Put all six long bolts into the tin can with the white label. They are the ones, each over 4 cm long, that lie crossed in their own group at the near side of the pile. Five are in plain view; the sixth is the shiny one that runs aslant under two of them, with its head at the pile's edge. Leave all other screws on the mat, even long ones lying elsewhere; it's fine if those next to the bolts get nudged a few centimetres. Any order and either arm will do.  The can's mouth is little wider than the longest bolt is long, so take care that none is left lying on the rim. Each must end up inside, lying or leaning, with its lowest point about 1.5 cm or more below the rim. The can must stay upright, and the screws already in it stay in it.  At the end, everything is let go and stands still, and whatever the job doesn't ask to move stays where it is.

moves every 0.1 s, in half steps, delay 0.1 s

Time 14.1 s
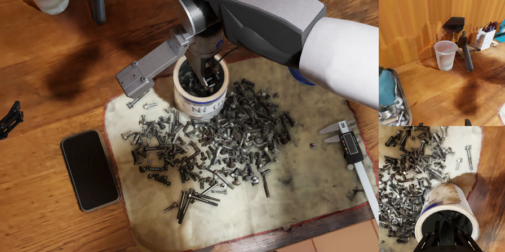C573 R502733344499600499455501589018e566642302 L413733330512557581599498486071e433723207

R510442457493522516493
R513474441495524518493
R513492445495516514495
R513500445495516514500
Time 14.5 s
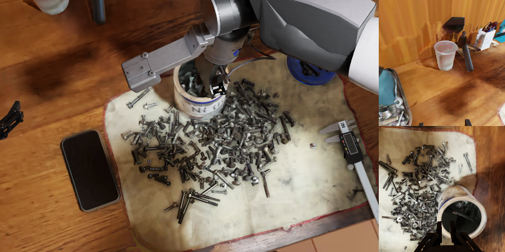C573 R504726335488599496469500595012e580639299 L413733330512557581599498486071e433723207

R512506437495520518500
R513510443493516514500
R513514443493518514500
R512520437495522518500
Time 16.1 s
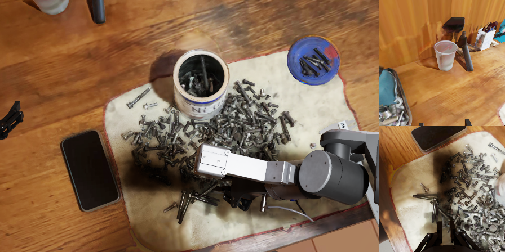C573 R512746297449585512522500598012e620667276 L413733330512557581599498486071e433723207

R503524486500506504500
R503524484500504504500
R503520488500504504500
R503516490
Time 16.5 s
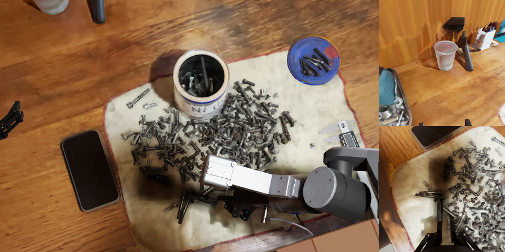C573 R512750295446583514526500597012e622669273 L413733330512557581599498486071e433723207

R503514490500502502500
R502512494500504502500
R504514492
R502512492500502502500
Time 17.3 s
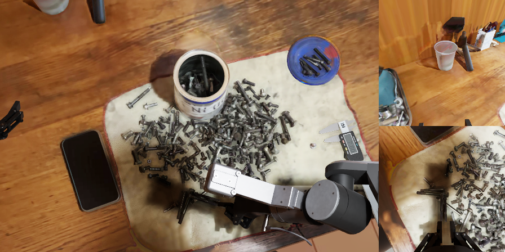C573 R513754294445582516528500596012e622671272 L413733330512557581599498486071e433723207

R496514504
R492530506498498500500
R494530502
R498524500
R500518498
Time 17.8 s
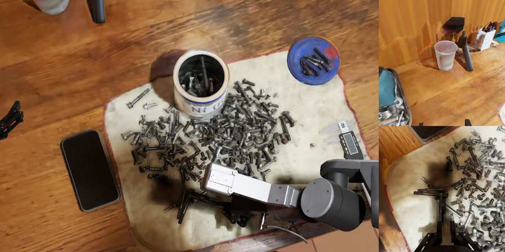C573 R512759295445582515528500596012e620672274 L413733330512557581599498486071e433723207

R500514498
R492508500
R486504503
R484500503
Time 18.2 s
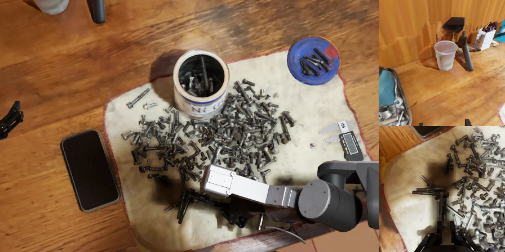C573 R510761295445582515527501596012e619673275 L413733330512557581599498486071e433723207

R486500505
R488500503
R494500502
R492502502
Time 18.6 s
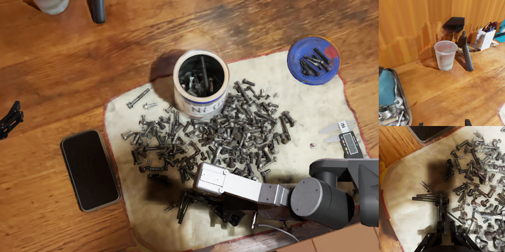C573 R508761295445582515527501596012e617675277 L413733330512557581599498486071e433723207

R490506503
R492506504
R498502502
hold
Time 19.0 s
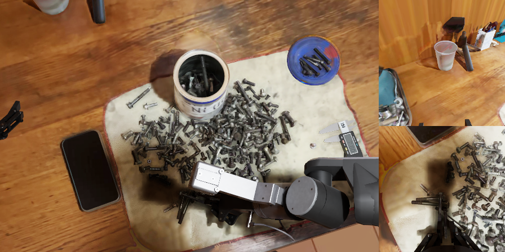C573 R507761296445582515527501596012e616675278 L413733330512557581599498486071e433723207

R502502500500500500489
R502502500500500500489
hold
hold
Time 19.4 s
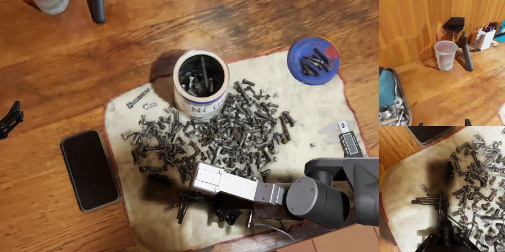C573 R507761296445582515527500596004e616675278 L413733330512557581599498486071e433723207

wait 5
R500470502498494494498
R500440504497488490498
R491410524501478488498
R492404536501472482498
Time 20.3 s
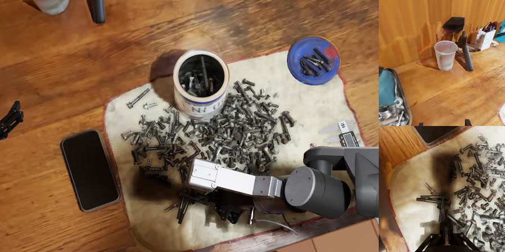C573 R508753295451587506518503598003e614670281 L413733330512557581599498486071e433723207

R487404553503472480498
R487408561505472480498e451436549
R488414569507472480498e443424547
R488420571505472480498
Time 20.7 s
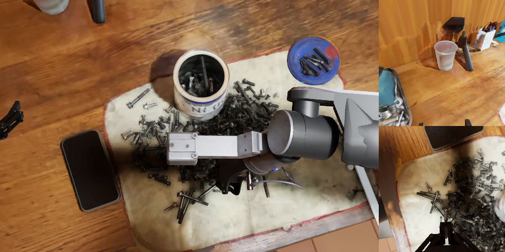C573 R507736305464593496497503600003e605656290 L413733330512557581599498486071e433723207

R490428580507472478498
R489434584509472478498
R490446580509476480498
R490456576509478482498
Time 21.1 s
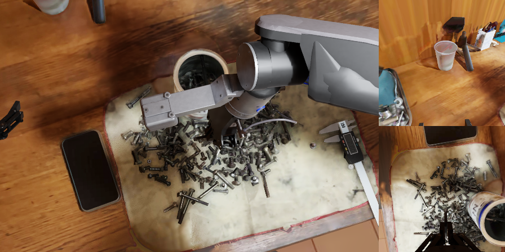C573 R506724320480598493477502597004e591641296 L413733330512557581599498486071e433723207

R493468558507482486498
R493478560509482486498
R492484568509480484498
R491486560507484486498
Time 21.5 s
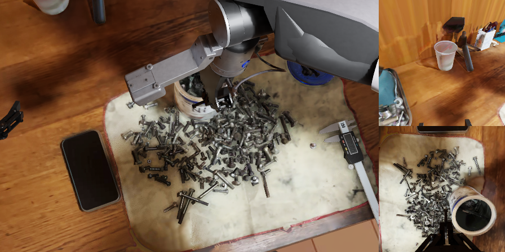C573 R505719333492600496464501593004e578633298 L413733330512557581599498486071e433723207

R491500560507484486498
R492514566509480486498
R492516544505486490498
R493532520500496496498e462504502
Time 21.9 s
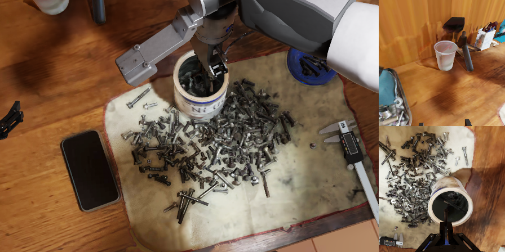C573 R504720345501600500453500588004e567633300 L413733330512557581599498486071e433723207

R495552514e474512505
R501562510
R498560500
R498540494
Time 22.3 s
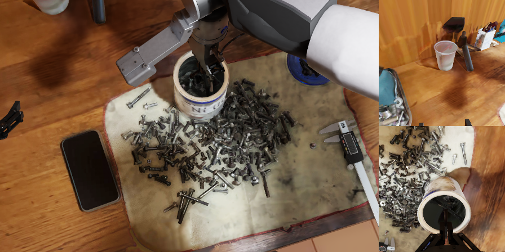C573 R503731347501600500453500588004e563637301 L413733330512557581599498486071e433723207

R498532496
R496532498
R496534496
R496524498
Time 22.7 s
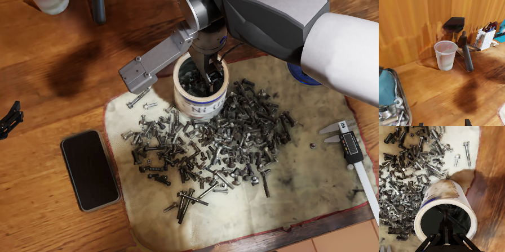C573 R503737346501600500453501588004e562641302 L413733330512557581599498486071e433723207

R496518498
R494516498
R494516498
R496514498
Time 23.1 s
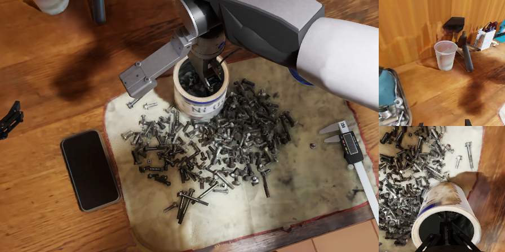C573 R503741346501600500453501588004e561643302 L413733330512557581599498486071e433723207

R496514498
R494514498
R494512498
R496506498
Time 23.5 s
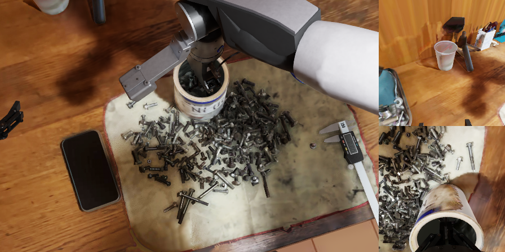C573 R502743346501600500453501588004e560644302 L413733330512557581599498486071e433723207

hold
hold
hold
R498500500502498500514
R498500500500498500510
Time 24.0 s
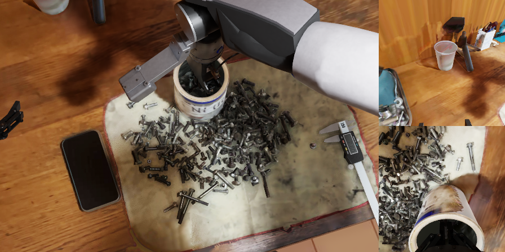C573 R502744346501600500453500588006e560645302 L413733330512557581599498486071e433723207

R498498500500500500506
R498500500
hold
hold
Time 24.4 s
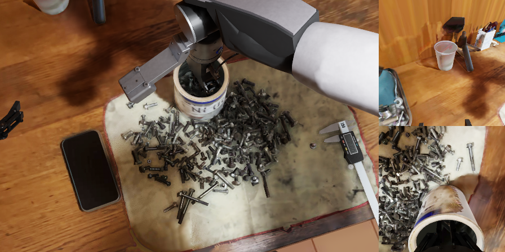C573 R502744346501600500453500588013e560644302 L413733330512557581599498486071e433723207

R498464498
R500428498
R498410496500508508500
R499412488495514512500
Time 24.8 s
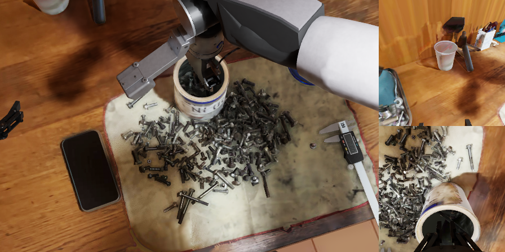C573 R502733345499600499455500589013e564639301 L413733330512557581599498486071e433723207

R504440462493520518500
R505466442493524522500
R509486454493514514500
R506494456495512514500
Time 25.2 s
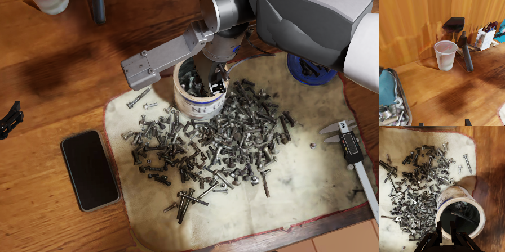C573 R504725336488599495467501594013e577635299 L413733330512557581599498486071e433723207

R505502438495520520500
R509504450495514514500
R509510450495514514500
R505514440497522520500
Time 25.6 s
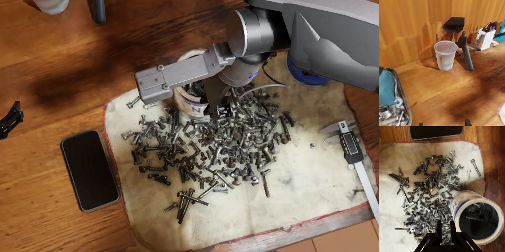C573 R504726327476597496479499598013e589639296 L413733330512557581599498486071e433723207

R509514448495514514500e563544483
R507518448495514516500e559552479
R503522440497520522500
R509520450495514514500
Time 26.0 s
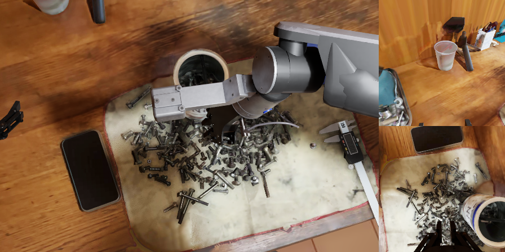C573 R506730316463593499493498600013e602647292 L413733330512557581599498486071e433723207

R509524452497514514500
R505530446499522520500
R507526448495514516500
R507530452497514516500
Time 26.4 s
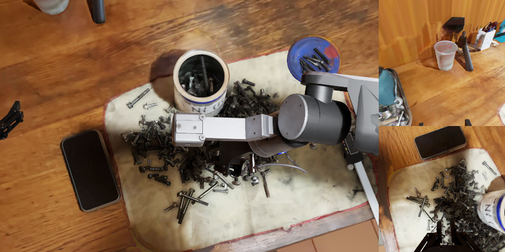C573 R507735306453588502504500600013e612656285 L413733330512557581599498486071e433723207

R507538454501522520500
R509534452497514514500
R508536460497512512500
R504536470501516514500
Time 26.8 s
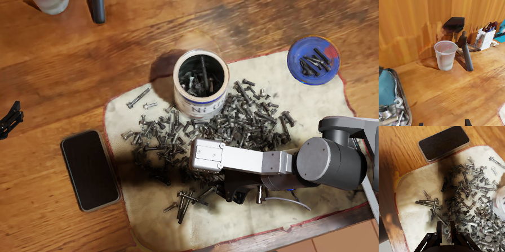C573 R507741300443581511516498599013e619663278 L413733330512557581599498486071e433723207

R508542462497514512500e522536465
R506526472498508508500e515526475
R503522482498506506500
R501520490502506504500
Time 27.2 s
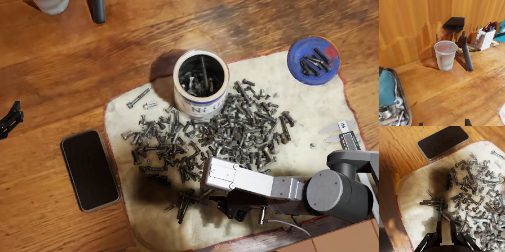C573 R508747295438577515524499597013e622668273 L413733330512557581599498486071e433723207

R503524488500506502500
R501518488500504504500
R502514492
R504514494500502502500
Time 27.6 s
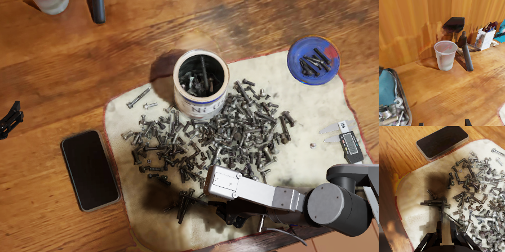C573 R508751293437576518526499596013e623670272 L413733330512557581599498486071e433723207

R502514496500504502500
R502516494500504502500
R502512494
R502506496
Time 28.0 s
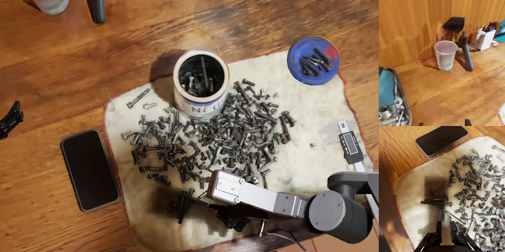C573 R509753292437575519528499596013e623671271 L413733330512557581599498486071e433723207

hold
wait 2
R484506507500506502500
R469512510500508502500
R468510502
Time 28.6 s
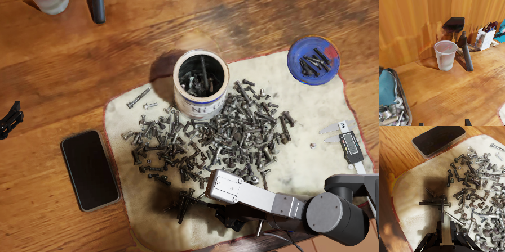C573 R506755294437575522532499595013e621672273 L413733330512557581599498486071e433723207

R478514501498502502500
R486518501498504500500
R490518499
R490512499500502500500
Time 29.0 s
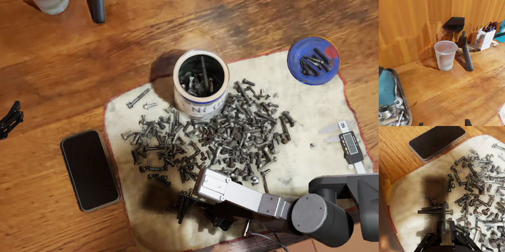C573 R503758294437575522534500594013e618676276 L413733330512557581599498486071e433723207

R496510502
R496512498
R498510498
R498510498
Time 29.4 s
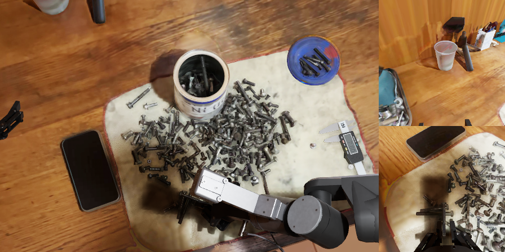C573 R503760294438575523535500594013e616677277 L413733330512557581599498486071e433723207

R496512500
R496508498
R498504498
R500502498500500500488
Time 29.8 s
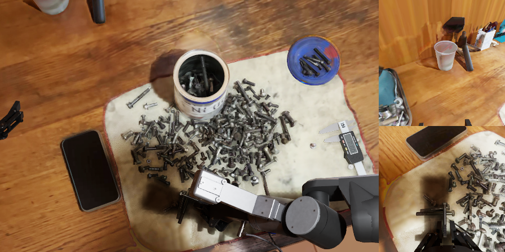C573 R502761294437574523535500594013e616678277 L413733330512557581599498486071e433723207

R500502498500500500488
hold
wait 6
R500470502496494496497
R500438504495486490497
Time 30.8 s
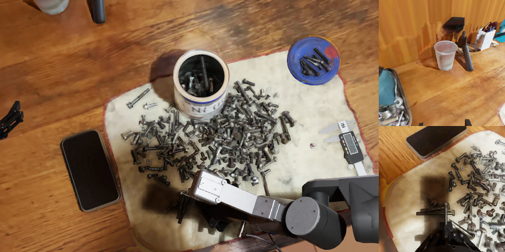C573 R503761293439576520533502594004e615676278 L413733330512557581599498486071e433723207

R497412526499480486497
R496408538499474480497
R495408552501472478497
R493408562503472480497e466448542
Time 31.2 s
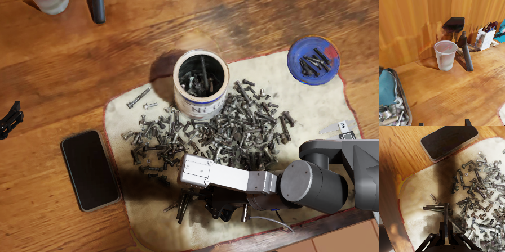C573 R503745297449586505515503599004e613666283 L413733330512557581599498486071e433723207

R494416568503472478497e455442544
R494420570505474478497
R496424574507474478497
R498430576505472476497
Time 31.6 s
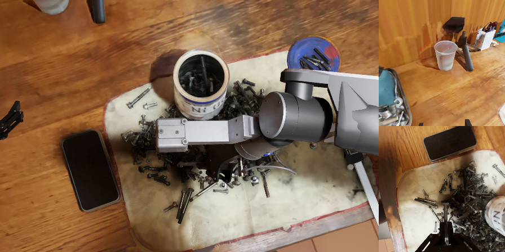C573 R503730308463593496494502600004e602653292 L413733330512557581599498486071e433723207

R499438582507472476497
R497442586509474476497
R499454582509476476497
R498462578509476478497
